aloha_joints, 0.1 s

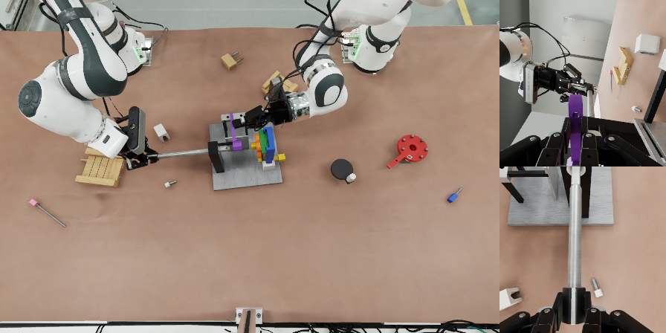R joints 11 9 8 -126 26 136 -97, 514 -292 176, -4 33 -94, 99 12 0, 26. L joints -31 25 -12 -131 -145 114 -108, 417 -26 201, 28 -96 -2, -15 -3 -99, 16. Camera 827 30 932, -34 -2 -94, 0 100 -2
[-0.546, 0.443, -0.211, -2.286, -2.530, 1.992, -1.889, 0.18, 0.190, 0.157, 0.134, -2.201, 0.451, 2.376, -1.688, 0.30]

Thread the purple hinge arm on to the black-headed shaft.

[-0.552, 0.486, -0.214, -2.267, -2.540, 1.994, -1.874, 0.00, 0.190, 0.157, 0.134, -2.201, 0.451, 2.376, -1.688, 0.00]
